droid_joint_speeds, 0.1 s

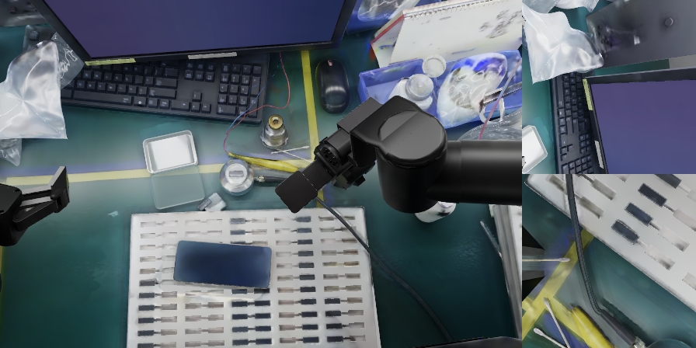R joints -58 -36 97 -107 21 42 66, 351 -101 24, 0 0 -100, 83 55 0, 15. L joints 25 19 31 -152 15 70 -30, 357 334 238, 79 -20 -58, -26 -97 -2, 107. Camera 158 47 848, 24 -2 -97, -9 -100 0

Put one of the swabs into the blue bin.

[0.03, 0.01, 0.02, 0.02, 0.02, 0.02, -0.04, 0.90, 0.00, 0.00, 0.00, 0.00, 0.00, 0.00, 0.00, 0.00]
